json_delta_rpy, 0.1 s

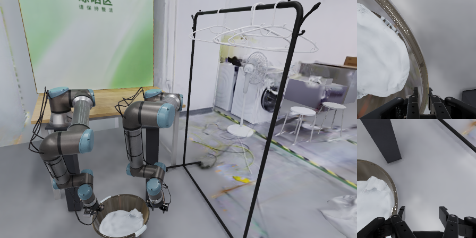R -366 -317 274, 35 -14 -93, -38 -93 0, 66. L -210 91 145, 39 -7 -92, 17 99 0, 18. Camera -1361 -212 1304, 91 -18 -38, -16 -98 6

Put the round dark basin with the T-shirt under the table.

{"left": {"position": {"x": 0.6, "y": 5.5, "z": 0.0}, "rotation": {"roll": 0.0, "pitch": 0.0, "yaw": 2.7}, "grip": 0.00}}
